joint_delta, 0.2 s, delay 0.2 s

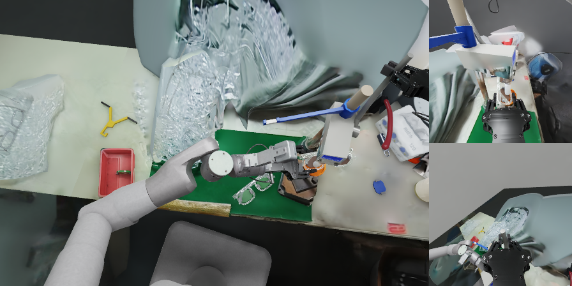R joints 72 47 -42 -62 62 52 55, 600 -211 443, 45 85 -28, 75 -53 -40, 16. L joints -31 18 49 -96 -30 28 -18, 452 -150 183, 39 -87 -28, -91 -41 -1, 45. Camera 195 28 1003, 27 8 -96, 30 -96 0

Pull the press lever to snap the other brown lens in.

R500500500500500500500499 L508496501493499505508455
